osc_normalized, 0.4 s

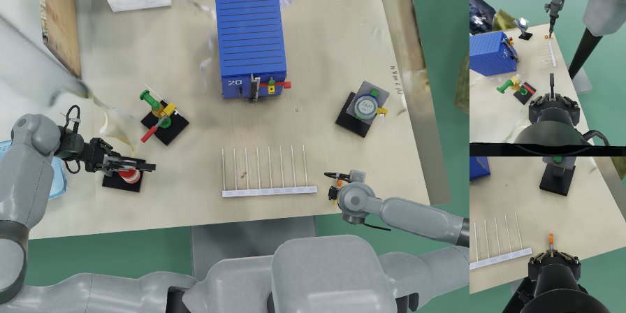R 263 -260 16, 18 -6 -98, -26 -96 0, 8. L 374 386 240, -9 -49 -87, -98 20 -1, 21. Camera 109 85 1492, 20 -1 -98, -8 -100 0

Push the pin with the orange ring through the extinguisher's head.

[0.063, 0.191, 0.232, 0.131, -0.035, 0.095, 1.00, 0.000, 0.000, 0.000, 0.007, 0.002, 0.003, 1.00]
